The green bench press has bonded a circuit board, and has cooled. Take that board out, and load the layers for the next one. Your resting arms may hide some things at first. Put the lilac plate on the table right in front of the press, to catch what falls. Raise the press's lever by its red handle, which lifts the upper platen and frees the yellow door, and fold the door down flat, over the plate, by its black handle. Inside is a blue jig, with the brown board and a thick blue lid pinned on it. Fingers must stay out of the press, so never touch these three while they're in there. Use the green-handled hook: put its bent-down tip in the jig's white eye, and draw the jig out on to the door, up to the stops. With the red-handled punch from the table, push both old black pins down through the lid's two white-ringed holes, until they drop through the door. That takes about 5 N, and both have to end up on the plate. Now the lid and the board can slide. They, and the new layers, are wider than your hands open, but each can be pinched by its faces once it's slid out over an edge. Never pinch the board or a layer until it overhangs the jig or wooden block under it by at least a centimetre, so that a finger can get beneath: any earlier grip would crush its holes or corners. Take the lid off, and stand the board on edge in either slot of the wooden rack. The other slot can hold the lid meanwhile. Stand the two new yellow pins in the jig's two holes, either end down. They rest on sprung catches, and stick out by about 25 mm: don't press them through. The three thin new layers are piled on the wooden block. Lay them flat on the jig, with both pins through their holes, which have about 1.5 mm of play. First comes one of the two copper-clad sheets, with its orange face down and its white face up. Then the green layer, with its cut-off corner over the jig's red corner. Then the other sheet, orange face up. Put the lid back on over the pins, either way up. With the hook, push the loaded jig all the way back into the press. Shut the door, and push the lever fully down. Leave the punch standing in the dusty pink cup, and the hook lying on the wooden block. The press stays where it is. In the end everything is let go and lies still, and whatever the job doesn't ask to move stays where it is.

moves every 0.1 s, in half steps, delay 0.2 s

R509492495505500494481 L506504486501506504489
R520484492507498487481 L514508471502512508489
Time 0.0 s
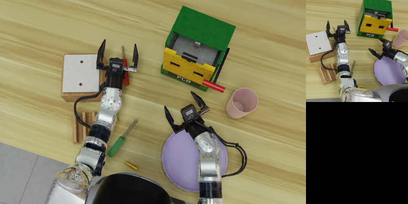C575 R518727315459533585413512453084e537706231 L476713355512491599401489511085e459705267

R535464483516496470462 L529508445508528519471
R543452478524496457470 L541508429515540527476
R545446476530496447480 L544506419516550533466
R540444479531494444494 L546504419517556535476
R537446484530494441500 L541506422516556537483
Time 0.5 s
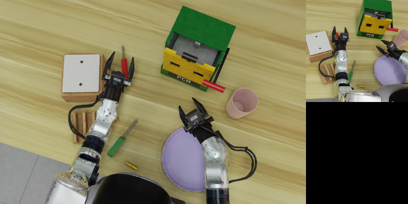C575 R525722312463533587418532453038e541705227 L480717345529491595406477527047e454707261

R538450486530494441500 L539508423513556536494
R539454490529494439500 L533512425513556536500
R542458493527494439500 L529512426511556536500
R546458500527496439500 L526514427511554536500
R551460503527496439500 L522516428509554537500
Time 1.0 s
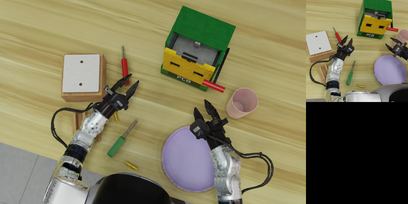C575 R534712308473529592448576461035e550700221 L489720327572498569440448561025e442706256

R563460508527496437500 L520518429509554537500
R573458513527496437500 L518518430509554537500
R555472510519500459500 L516518430509554535500
R529484506509500481500 L515516433509552535500
R514490504505502494500 L515518433511552536500
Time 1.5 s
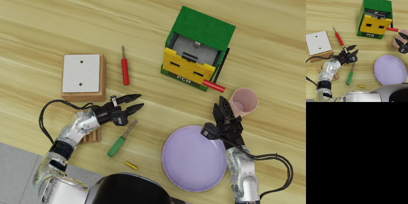C575 R545705309479523595485595474035e556695220 L493723312591516538482433572025e435702258

R513492502 L515518433511552536500
R515494502 L513520433511552536500
R513492502 L512520431509552537500
R511494501 L512522431509552537500
R506496500 L514522431509552537500
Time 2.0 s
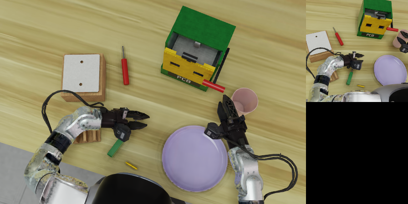C575 R547704310480521596489597476035e557694220 L497727297591541500531430564025e432698263

R504498501 L515526428510550539500
L517526426510550539500
L522530416512550538500
L527534406512550538500
L517524438508530525500
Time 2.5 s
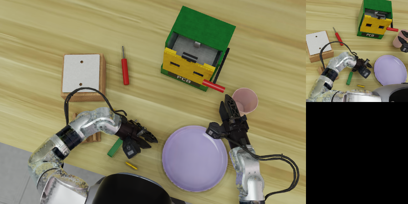C575 R548704310481521596490597477035e557694220 L502732280569565470572440536025e435697268

L503512476504512513500
L496504501
L499498504
L500498506
L500498506
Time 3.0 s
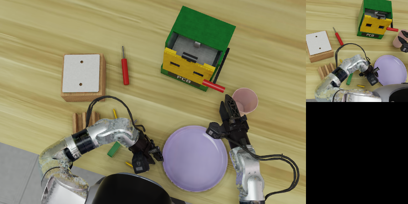C575 R548704310481521596490597477035e557694220 L505736269553575461585450519025e440699269

L500498506
L499498504
hold
hold
hold
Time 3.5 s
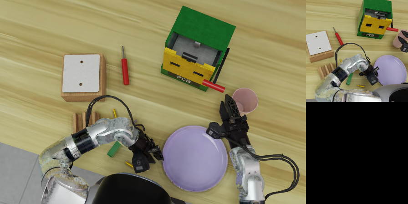C575 R548704310481521596490597477035e557694220 L505736270553575462585450519025e440699269

hold
L503504497
L505506496
L512514492
L515524487
L520528483
L522532483498500501500
L513522488
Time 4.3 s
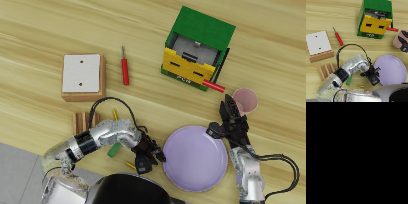C575 R548704310481521596490597477035e557694220 L507738269554575461584450520025e441700269

L503514495
L499506496
L499504496
L501502496503502501475
L501502496501502502475
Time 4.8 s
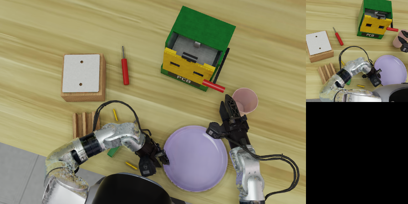C575 R548704310481521596490597477035e557694220 L509741267554574461584450521025e443702268

L501502497500502500489
hold
hold
hold
hold
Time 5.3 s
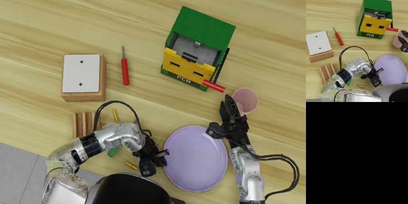C575 R548704310481521596490597477035e557694220 L510741267554574461584450520006e443702268

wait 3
L499494498
L499486498
L499468498500496500496
L500454500501494497496
L498462515501472496496
L496478526502452493496
L489498545503440495496
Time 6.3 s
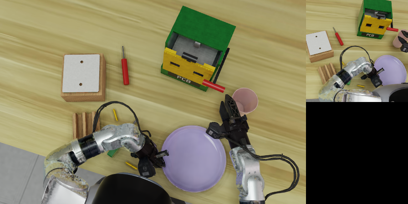C575 R548704310481521596490597477035e557694220 L508737266553576462585452523006e442702267

L490504564506438494496
L488502583506438494496
L483500595507438496496
L484490597506436498496
L485484593504436501496
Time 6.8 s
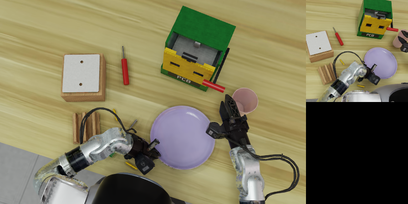C575 R548704310481521596490597477035e557694220 L505739276565575487567452556005e436703258

L490482562504458501496
L494488533506480500496
L497490511506496498496
L500492508505498496496
L502490508505498496496
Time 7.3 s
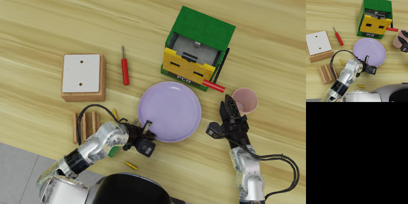C575 R548704310481521596490597477035e557694220 L502738288564576508547453575005e437704255

L502490506505500496496
L503492503
L501496504
L501498502
hold
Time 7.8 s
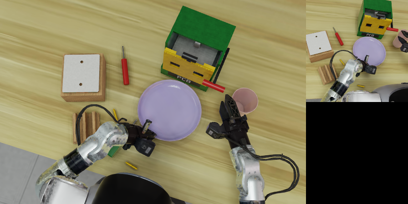C575 R548704310481521596490597477035e557694220 L502737289565575510546451574005e437704255

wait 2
L500502500
L502504499
L502512499
L502518499
L504524499
L506526498
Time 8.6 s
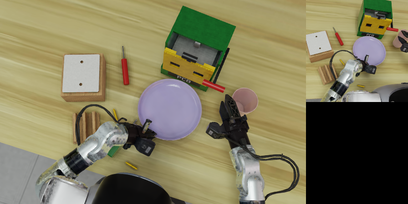C575 R548704310481521596490597477035e557694220 L503738290566575511545450574005e437704255

L504518499
L501510497
L498508494497500503520
L498508494497500503520
L499506496499500503514
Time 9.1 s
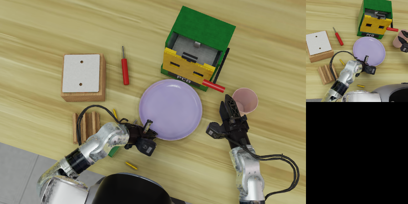C575 R548704310481521596490597477035e557694220 L503740290566574511545449573008e438704255

L499506496
L499506496
L499504496
hold
hold
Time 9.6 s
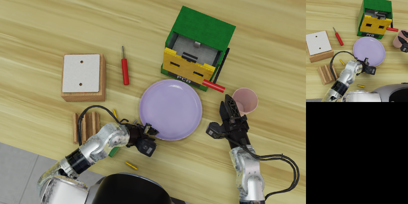C575 R548704310481521596490597477035e557694220 L503741290566575511545449573024e438704255

hold
L496494499
L489488499
L479472498499500496507
L470458497498498492507
L472452496492500473510
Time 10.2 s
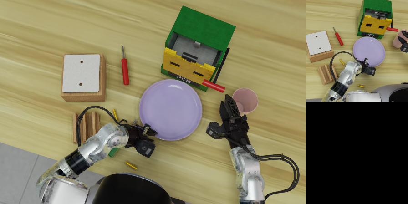C575 R548704310481521596490597477035e557694220 L502740289565575510546450573025e437704254

L476452497488502455507
L481454500485500444500
L482454501482498443500
L483452505477496440507
L480450508475496439507
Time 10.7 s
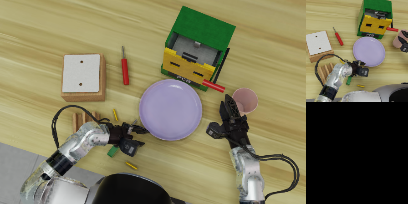C575 R548704310481521596490597477035e557694220 L495732287583556503532447579036e429700251

L479448513471492440511
L480446517467490441508
L486444521462488445510
L489446524459486448507
L495444531453480456506
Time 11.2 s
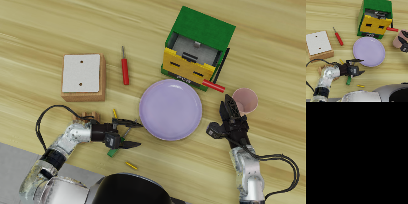C575 R548704310481521596490597477035e557694220 L493723288598520499510457590051e429699252

L501444537446476462500
L510446541446474475500
L517450543449472484500
L523456541455472495500
L528460542458472500500
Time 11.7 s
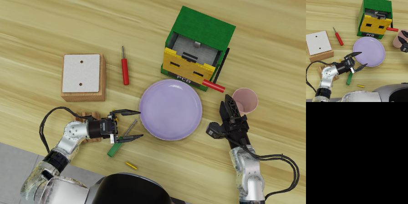C575 R548704310481521596490597477035e557694220 L493712295599494513486492599057e429700251

L529464541464470507500
L529468539468470512500
L530470537473470515500
L528472535478470515500
L527476533482470516500
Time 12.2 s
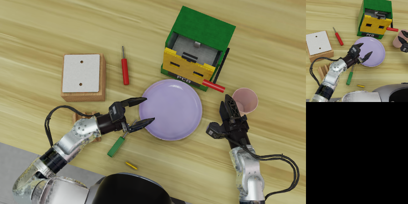C575 R548704310481521596490597477035e557694220 L500705304593504536464518591057e427697253

L525480532484472517500
L523482528489474518500
L523484526491474518500
L524486524493474517500
L524486524493472519500
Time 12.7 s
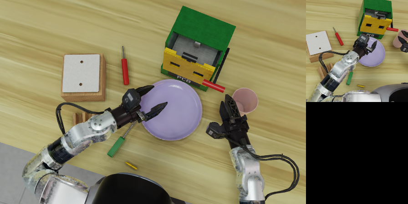C575 R548704310481521596490597477035e557694220 L506699311581520555442522578057e432698262

L523486526497472518500
L523486526500472519500
L525482534504468520500
L531478539508464520500
L542458548519456515500
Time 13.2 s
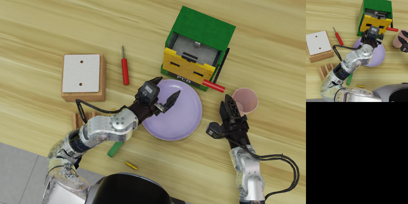C575 R548704310481521596490597477035e557694220 L513694318563530572423514562057e448699273

L547442559530450510500
L528458544525464507500
L504484526514478504500
L493496511505492503500
L496492508
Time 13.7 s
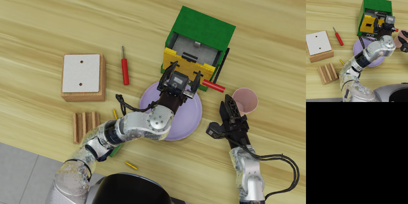C575 R548704310481521596490597477035e557694220 L522685325543522588410502543057e465696279

L499492504
L499492504
L499494504
L499496503
L499496503
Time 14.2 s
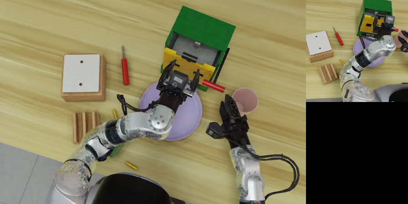C575 R548704310481521596490597477035e557694220 L522685326541521589409500542057e466696279

L499496503
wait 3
R499500503
R498500507
R494502514
R490506522
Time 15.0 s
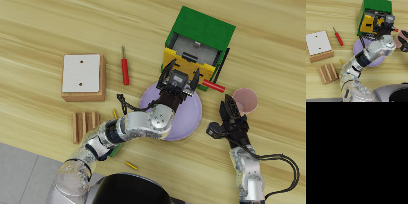C575 R548704310481521596490597477035e557694221 L522685326540521589409500541057e466696279

R488510529
R489512533498500501500
R489512533
R487512533496498501500
R490510522
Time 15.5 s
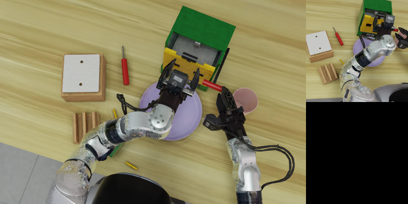C575 R546703316480520596490597478035e556695226 L522685326540521589409500541057e466696279

R497510509
R496500501494500502490
R496490501493498504490
R497470505486500509491
R500456506481500512500
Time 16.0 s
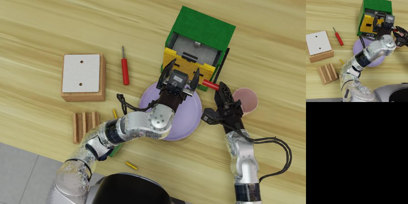C575 R545705319480523595490596475028e556695230 L522685326540521589409500541057e466696279

R503442510473500515500
R505430515472500517500
R510426524469502520500
R513430527465504521500
R518442532463504522500
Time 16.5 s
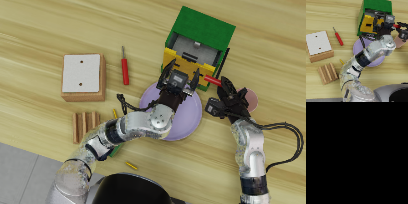C575 R545697321476541588483588455023e559690237 L522685326540521589409500541057e466696279

R521452533460502521500
R520466531464502519500
R520476530467502516500
R514486525475502514500
R513490521480502510500
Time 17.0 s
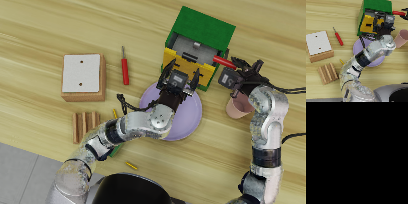C575 R548684328471559575472570434023e560677252 L522685326540521589409500541057e466696279

R509494516485502507500
R507492515489502505500
R507492515491500505500
R504490513493500504500
R504490513493500504500
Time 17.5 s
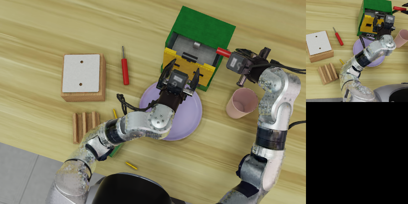C575 R550682332467567567467558425023e556668260 L522685326540521589409500541057e466696279

R504490513493500504500
R504490511494500502500
R502492508
R500490508
R500490508
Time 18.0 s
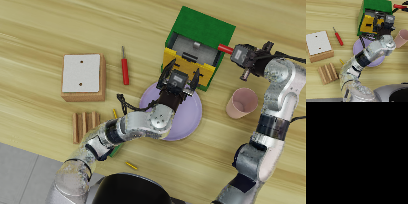C575 R551681334464570561465551421023e553662264 L522685326540521589409500541057e466696279

R500490508
R500488506
R500488506
R500488506
R500488506
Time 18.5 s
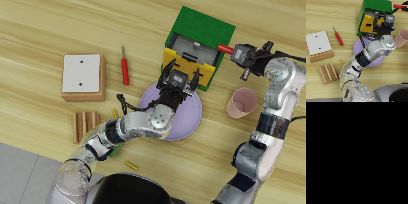C575 R551682334464571561465550421023e552661264 L522685326540521589409500541057e466696279

R500488506
R501486502506500498511 L503502503
R502484499506500498511 L504502505
R505478484504500499506 L507504515
R508478470502498499500 L509506522
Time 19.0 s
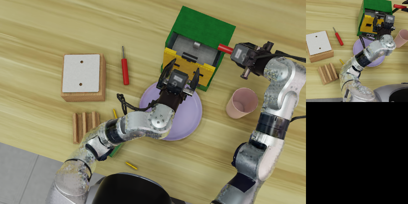C575 R552681334465570562465552422030e553662264 L522685327540521589409500541057e466695279

R509474455506498505500 L511508530
R507474448507498508500 L513510534
R510486438510502518505 L515510535502498499500
R509498434513502527505e545538421 L514510538
R505508429514504531505e541540410 L510506524
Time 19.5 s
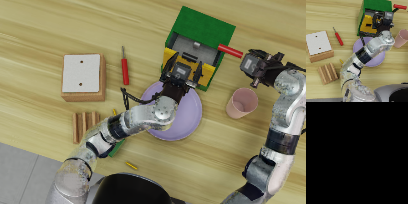C575 R557677326466567566462555425034e560666256 L524686332540521589409500541057e467694281

R499508429513506534500 L505502509
R490512428511506534500
R496506426510510532500
R497506423508512531500 L504498499500500500495
R499508421508514531500 L504498499500500500495
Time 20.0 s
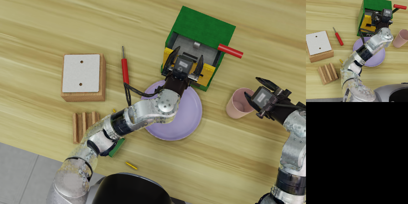C575 R559684310459555573445549432039e566676237 L525688336539521590408500540057e467692282

R500510418505516530500 L502500499500500500490
R499512415505518530500 L500500500500500500490
R496514411503522529500 L500500500500500500490
R496518405501524529500 L500500500500500500490
R495522397498528528500 L496500493498500501490
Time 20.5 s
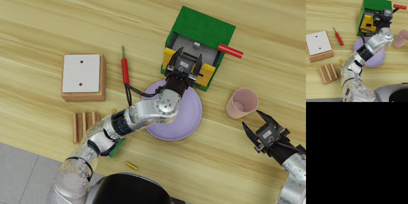C575 R559691292458545579426534441039e562685216 L525687336539521590408500540044e468692282

R496528392496532528500 L491502486496500501493
R495532382494538527500 L483504465490500503495
R493538376489542526500 L476508449487500504495
R491540371488544523500 L471514440485500507505
R490538371489544518500 L470518436483500507500
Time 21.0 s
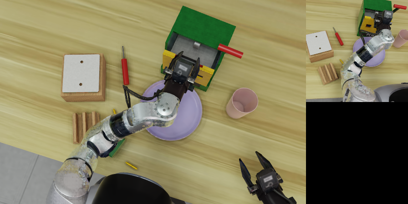C575 R559699268471539587408512464039e545690195 L524688332540524589409500541040e467694281

R491522417493528511500 L468524437484500509500
R493508463494508502500 L468530437484500509500
R492502488 L471538440484500509500
R494504487 L472542442484500509500
R494504487 L473550446484500509500e503532441
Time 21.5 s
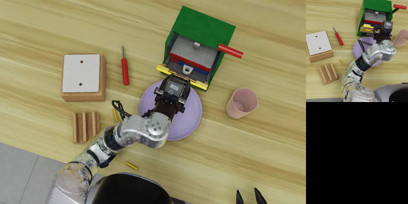C575 R558704251489540591401501487039e525688185 L518692319538536585408501540040e466699274

R494506487 L475556447484500509500e501532435
R495504491 L478560455485500511500
R496502495e500488492 L487540473490502509500e487514471
L487544471490502509500
L486560467486500509500
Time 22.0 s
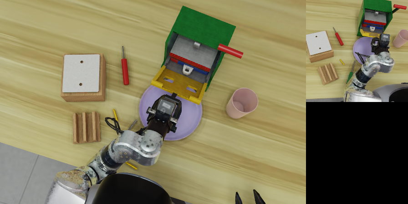C575 R558705250488542590401501486039e525687184 L513702308536547581408502540040e466706263

L484574461482500510500
L486576469482500510500
L487578473482500510500
L492578480482500510500
L493572483483500507500
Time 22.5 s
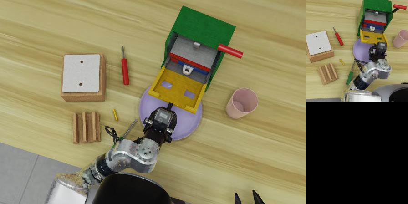C575 R557705249487542590401501486039e525686183 L510714302534556575409501541040e461708257

L495564489485500507500e489504478
L496558493489500505500e495504483
L497552497489498505500
L500550500489498505500
L500532500492498502500
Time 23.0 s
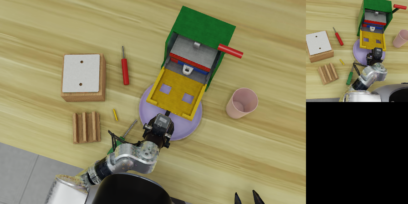C575 R557705249487542590401501486039e525686183 L509727300531565569409500541040e457709254

L499516498
L499504498
L499504498
L499504498
L499504498
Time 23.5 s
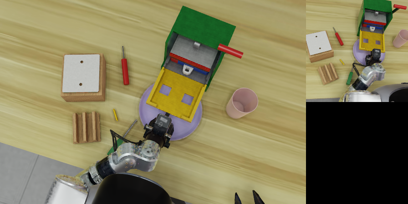C575 R557705249487542590401501486039e525686183 L509732300530568567409500540040e457709254

hold
hold
L499502498500500500517
L499502498500500500517
L500504494498502501510
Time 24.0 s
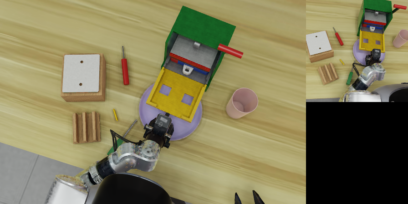C575 R557705249487542590401501486039e525686183 L509732300530568567408500540043e457709254

L501504491
L502496493502502499500
L501486496505500496500
L491462505509508487500
L479444515510516478500
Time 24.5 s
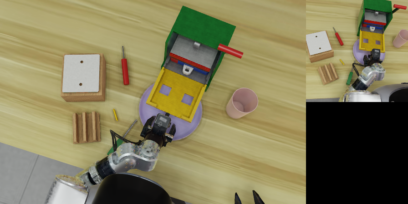C575 R557705249487542590401501486039e525686183 L509732300529567568408500540056e455709254

L469438520506526471490
L460438527502528466490
L449444532503522470493
L467448516500526465500
L467450516502520466495
